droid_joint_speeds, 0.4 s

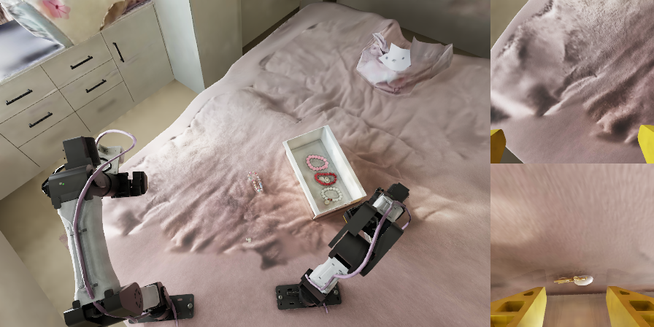R joints -51 98 56 -38 -19 109, 245 -446 29, 36 7 -93, -36 93 -7, 43. L joints 14 78 101 -84 6 12, 280 281 306, 48 1 -88, 1 -100 -1, 94. Camera -117 -39 979, 54 -3 -84, -8 -100 -2

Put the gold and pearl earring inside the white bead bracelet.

[0.02, 0.12, 0.04, 0.00, -0.01, 0.01, 0.53, 0.00, 0.00, 0.00, 0.00, 0.00, 0.00, 0.00]
